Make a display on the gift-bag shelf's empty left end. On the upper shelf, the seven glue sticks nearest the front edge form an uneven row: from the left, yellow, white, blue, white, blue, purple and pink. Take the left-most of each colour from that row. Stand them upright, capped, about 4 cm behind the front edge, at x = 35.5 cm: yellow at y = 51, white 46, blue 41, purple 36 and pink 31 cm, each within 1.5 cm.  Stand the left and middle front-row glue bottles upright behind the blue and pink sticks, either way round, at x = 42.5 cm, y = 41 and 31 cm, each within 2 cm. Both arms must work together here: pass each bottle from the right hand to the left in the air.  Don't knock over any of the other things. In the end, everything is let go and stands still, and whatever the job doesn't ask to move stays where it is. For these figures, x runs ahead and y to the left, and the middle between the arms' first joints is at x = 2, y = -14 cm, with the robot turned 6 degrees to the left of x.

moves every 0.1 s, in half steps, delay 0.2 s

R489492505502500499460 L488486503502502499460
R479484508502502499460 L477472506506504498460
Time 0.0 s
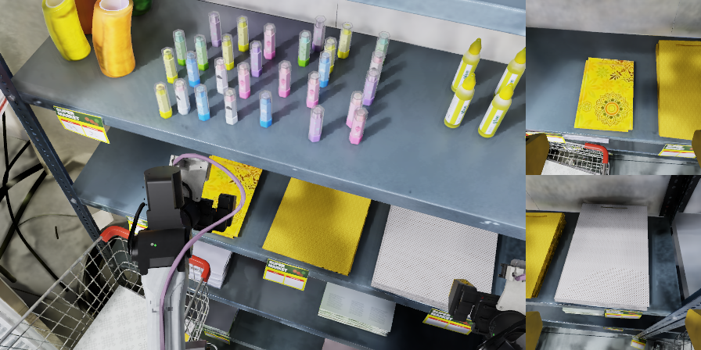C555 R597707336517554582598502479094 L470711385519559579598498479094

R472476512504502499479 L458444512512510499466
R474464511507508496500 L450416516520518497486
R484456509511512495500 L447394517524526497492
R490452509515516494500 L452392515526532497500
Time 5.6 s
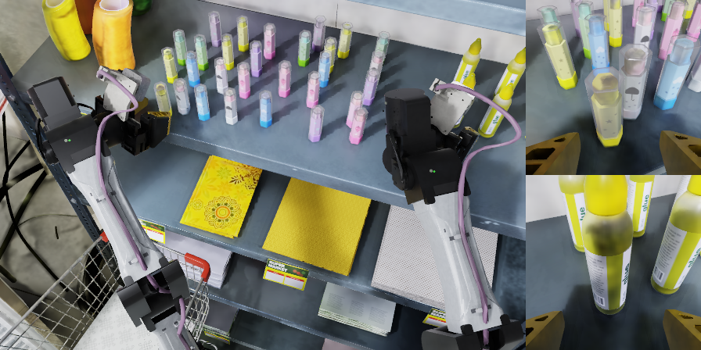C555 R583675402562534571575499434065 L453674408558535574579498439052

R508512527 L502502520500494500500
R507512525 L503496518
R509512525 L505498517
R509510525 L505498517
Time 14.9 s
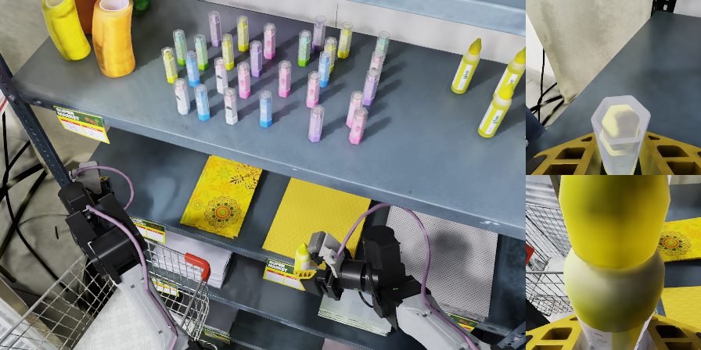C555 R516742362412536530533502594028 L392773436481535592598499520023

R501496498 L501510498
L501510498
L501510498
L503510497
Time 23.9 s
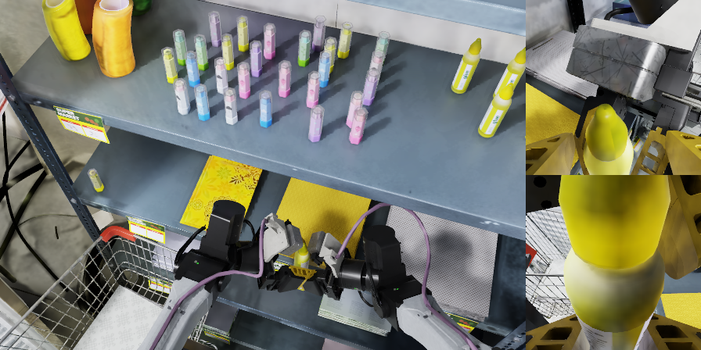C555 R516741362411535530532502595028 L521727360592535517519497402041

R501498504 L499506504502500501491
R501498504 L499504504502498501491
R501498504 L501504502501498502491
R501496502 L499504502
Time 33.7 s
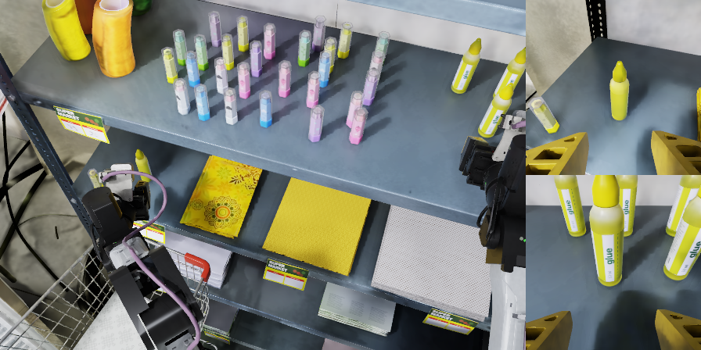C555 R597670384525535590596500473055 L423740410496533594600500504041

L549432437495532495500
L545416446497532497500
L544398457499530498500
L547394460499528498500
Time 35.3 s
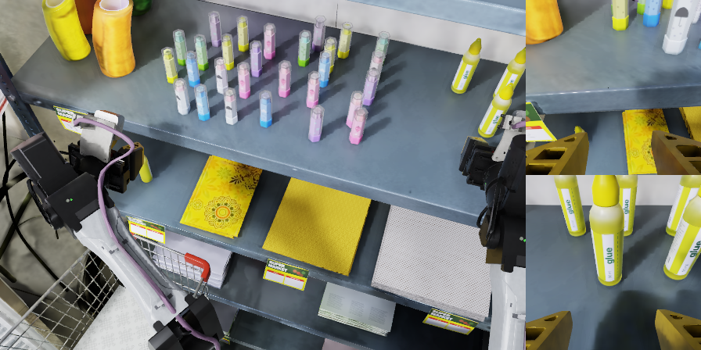C555 R597670384525536590596500473055 L439680394532535588594502465041

L572458513495534491500
L573474525495536491500
L569488524497534490500
L556490522498530492500
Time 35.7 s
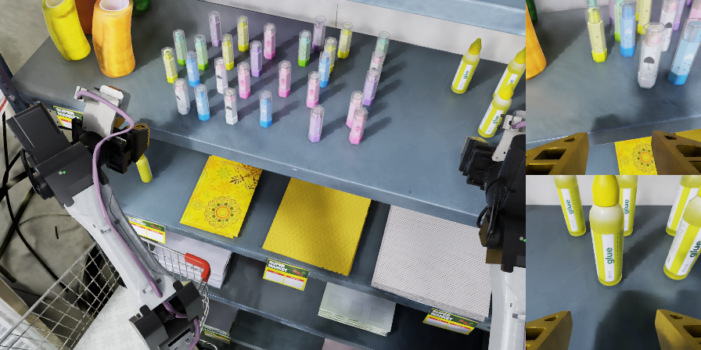C555 R597670384525536590596500473055 L446672399544536582588501452041

L539488506500520494500
L529482494503512495500
L524482483505508495500
L524480481505508496500
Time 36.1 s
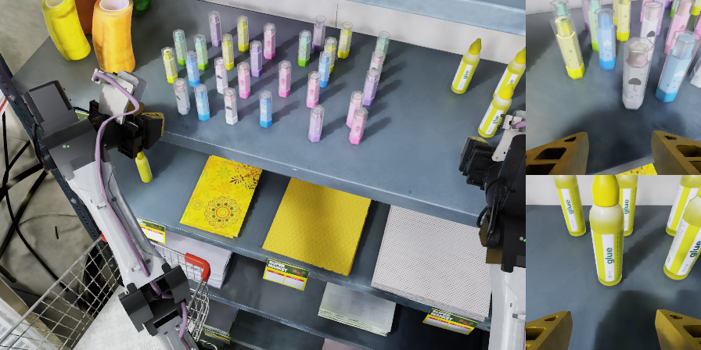C555 R597670384525536590596500473055 L450673404553538576583498444041

L524480481505508496500
L522482481505506496500
L520482482505506496500
L517484485504504499500
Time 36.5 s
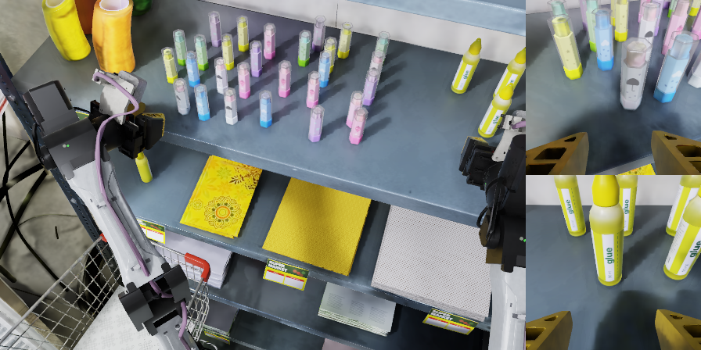C555 R597670384525536590596500473055 L451673404554537576582498443041

L511490489
L505496496
hold
hold
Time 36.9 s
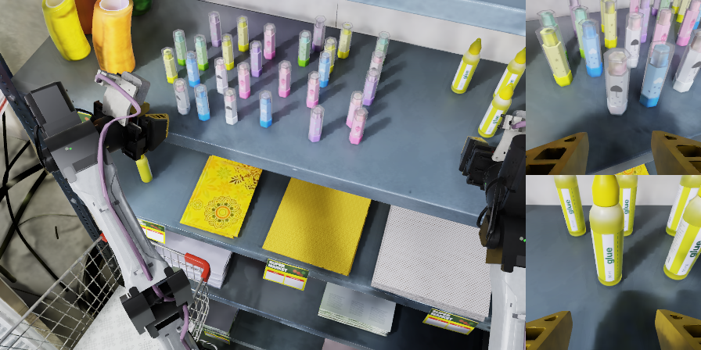C555 R597670384525536590596500473055 L453671402556535575581497441041

hold
hold
L497502503
L497504503
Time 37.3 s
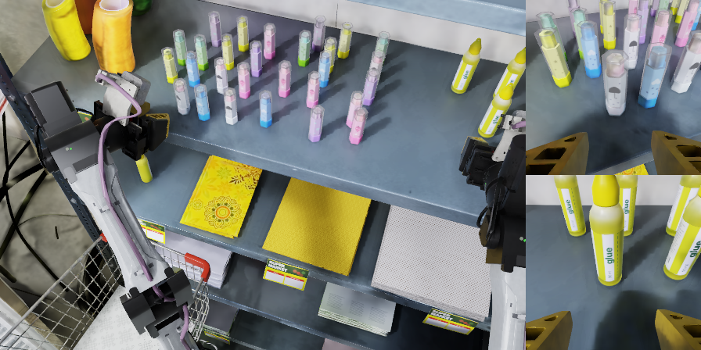C555 R597670384525536590596500473055 L453670401556535575581498441041

L497504503
L497504503
L497504503
L497504503
L497504503
L497504503
L497504503
L497504503
L499502502
R501504512500500500511 L497506511500504500512
R503508526500500500511 L497508519500508500512
R505516542500500500506 L503512532500510500506
R509514554 L512512536499510498500
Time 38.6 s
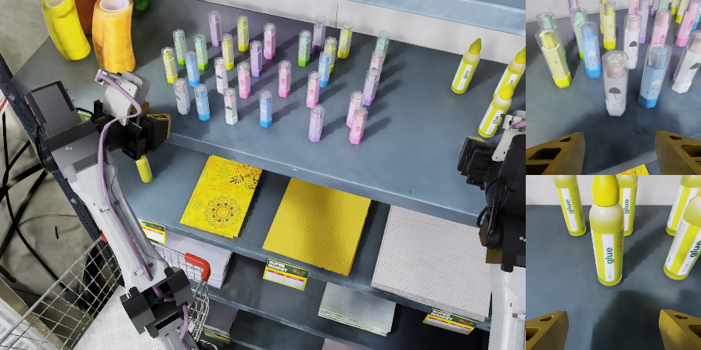C555 R597671385525537590596500473065 L453671403556535575580499440052

R511510555 L520508534499506498500
R511506555506500500500 L520502536
R511500549508500500500 L515504533
R513496546508500498500 L511508532
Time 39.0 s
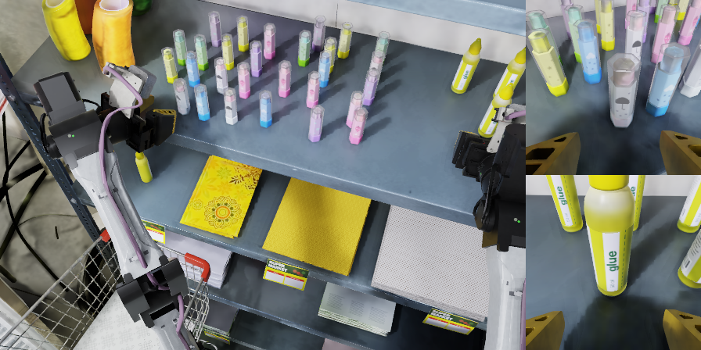C555 R599676392525540588596500473065 L455673407560535572577498436052

R512490542510500497500 L509502525
R509486541512498499500 L508496521
R509486539512498499500 L509494516
R508486537510498499500 L508494514
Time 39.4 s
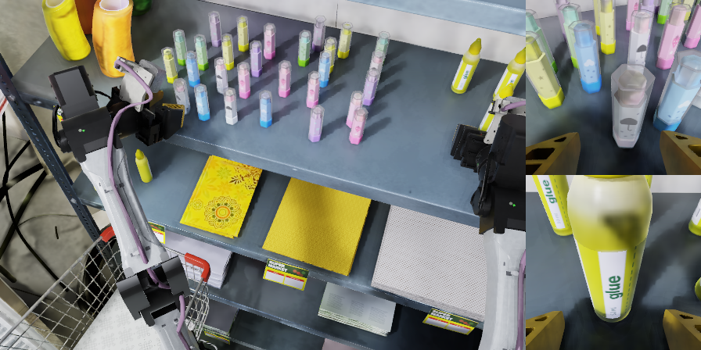C555 R600679398525541588596499472065 L458675412561536571577497436052

R506484528510498497500 L508496512
R503482518510498497500 L508496512
R500480508510498497500 L510496512
R500480506508498498500 L510494512
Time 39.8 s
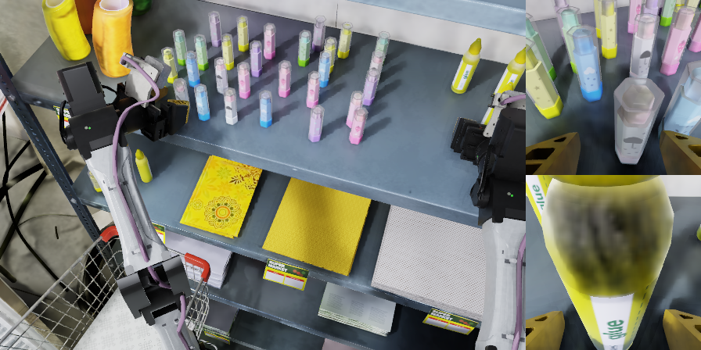C555 R602680403525540588596500473065 L460675415560536571577497436052

R500482506508498498500 L507494509
R500484506506498500500 L501492504
R500484506506500500494 L503494497502498499494
R501488504504500499494 L508494492502498499494
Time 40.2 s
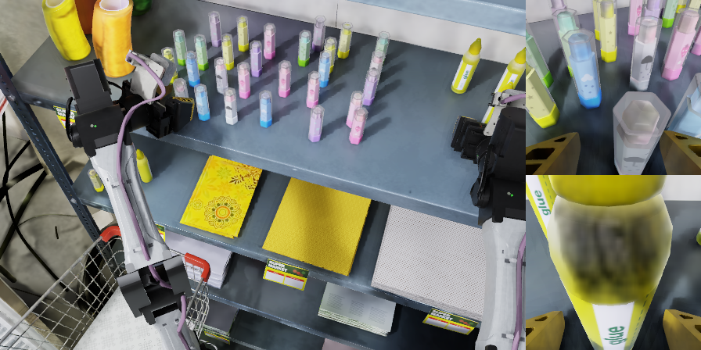C555 R602679403525538589596500473065 L461675417560536571577498436052

R499494504502500499460 L508494492502498499463
R499502502500500500460 L507488490502498499466
R501504502500500500477 L504482491504498501482
R500504500498500501491 L502484491504498501490
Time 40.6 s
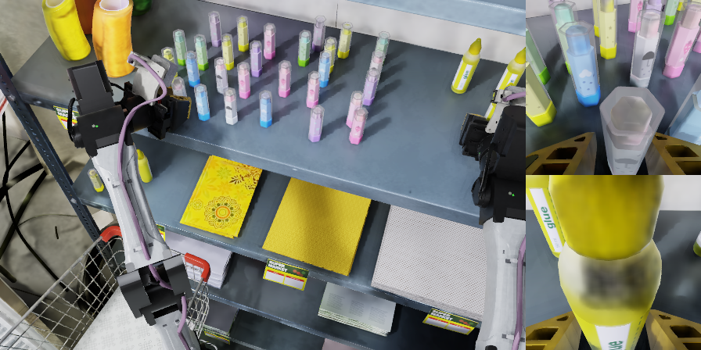C555 R602677404525536590596500473029 L462677417560536571577496436023

R500504500498500501491 L502484491504498501490
R500504500498500501491 L502484491504498501490
R499488496 L499466488
R498470492 L497452488
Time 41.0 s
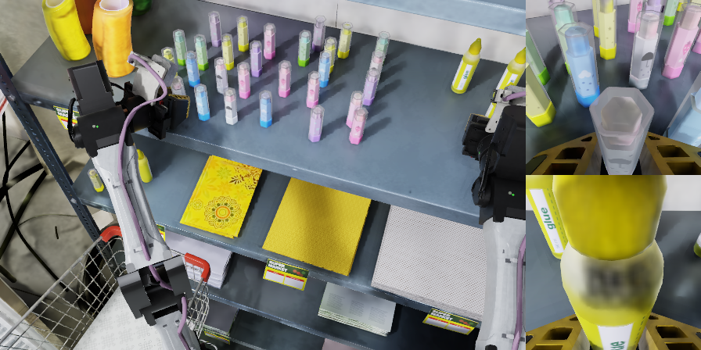C555 R602677404525536590596500473028 L462677417560536571577496436023

R496454487 L494444487
R494444479 L492458494
R495466481 L488498501486500494490
R496492485 L488524508481500493490
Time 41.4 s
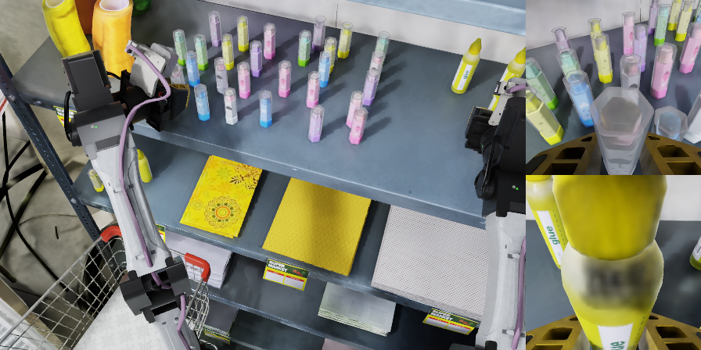C555 R602670404525534591596500473028 L463663413559532575577506437023

R499516490492500502490 L493538504481502491490
R500518492492500502490 L493528506488502493490
R498512494 L493522506493502496490
R496512495 L493520506493502496490
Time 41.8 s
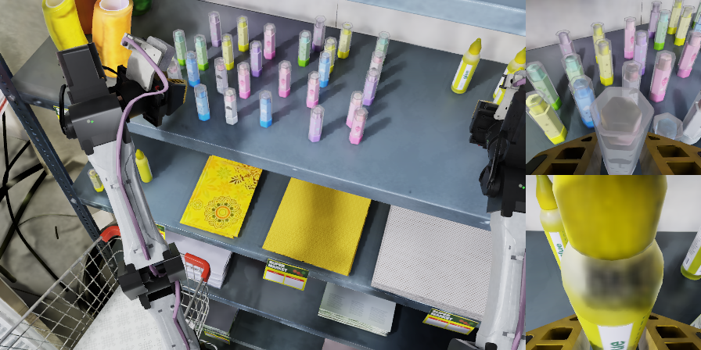C555 R602667403525534591596500473028 L462663414559534573578501437023

R497510497 L495516505495502497490
R499506496 L497510505
R499504496 L499506504
L499504504
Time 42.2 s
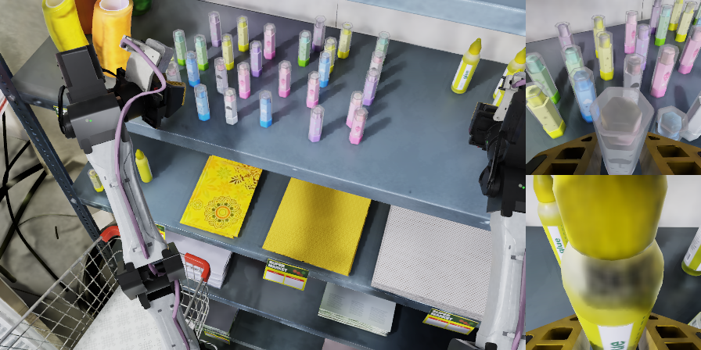C555 R602669402525536590596500473028 L462665414559535572578499437023

R499498498
R499492496
R499490496
R499492496
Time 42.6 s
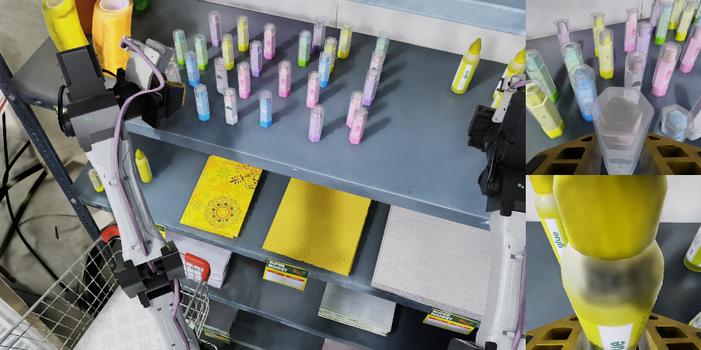C555 R602670403525537589596500473028 L462666414560535572577498437023

R501490496
R501492496
R499492496
R499492496
R499492496
R499494498
R500496500
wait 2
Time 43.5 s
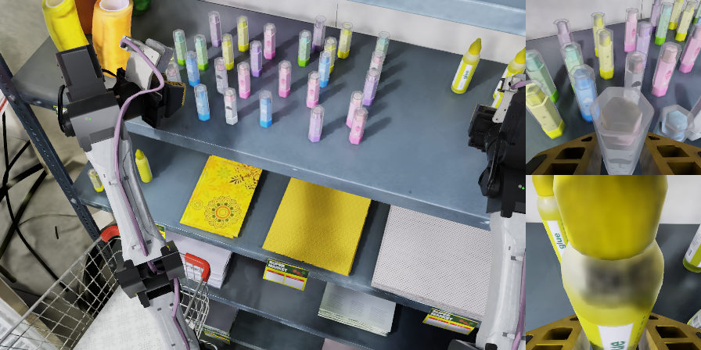C555 R601669402525537590596500473028 L462666414560535572577498437023

hold
R496496485 L490498486
R491494467 L478496473
R481494447500498500490 L463496456500496500490
R475496434500496500490 L458500447498492499490
R468502430498492501490 L458504437497488497490
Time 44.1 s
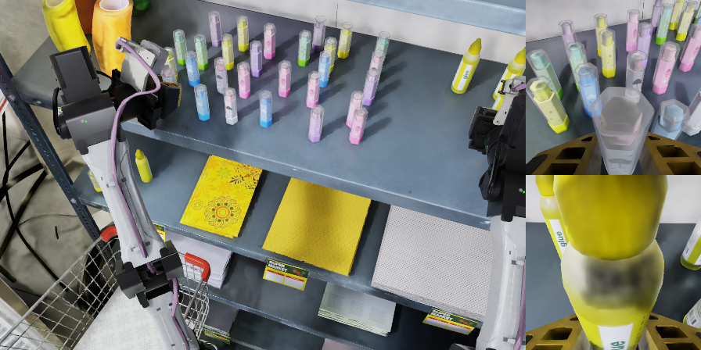C555 R601668399525536590596500473028 L459665412559535573578499438023

R460510430496486501490 L461498428498484499490
R442518419494478500490 L462494417502480501490
R429522403492472500490 L462494417505478503490
R416522386492466500490 L469514432505480503490
